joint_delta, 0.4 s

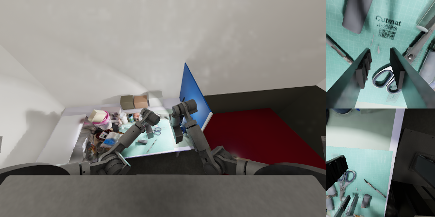R joints 127 -111 -93 -72 -27 115 100, 425 -90 153, 2 -7 -100, -98 -22 0, 96. L joints 52 117 -84 -50 23 97 -150, 494 115 47, 0 0 -100, 93 36 0, 26. Torso joints 153. Base. Camera 62 -1 898, 64 0 -77, 0 -100 0

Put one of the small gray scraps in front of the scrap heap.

L483499503572487449453494 B500500500
